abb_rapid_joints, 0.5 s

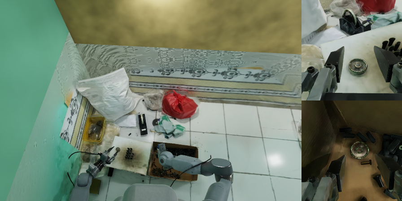R joints -15 63 -71 82 103 -14 45, 439 -50 51, 36 10 -93, 27 -96 0, 45. L joints 86 -59 -34 -82 -21 -15 37, 416 282 176, 79 -52 -33, -55 -84 0, 44. Camera 53 -2 1568, 49 3 -87, 5 -100 0
T_ROB_R: MoveAbsJ [-14.6,63.2,-71.2,81.5,102.7,-14.2,44.9], vmax, fine, tool0;
T_ROB_R: g_MoveTo 45.1;
T_ROB_L: MoveAbsJ [86.4,-58.7,-33.6,-81.6,-21.2,-14.8,36.8], vmax, fine, tool0;
T_ROB_L: g_MoveTo 44.2;

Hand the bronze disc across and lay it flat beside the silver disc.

T_ROB_R: MoveAbsJ [-16.1,67.1,-71.8,73.1,101.4,-13.8,40.3], vmax, fine, tool0;
T_ROB_R: g_MoveTo 41.8;
T_ROB_L: MoveAbsJ [86.5,-58.7,-33.8,-81.7,-21.3,-14.7,36.7], vmax, fine, tool0;
T_ROB_L: g_MoveTo 45.5;
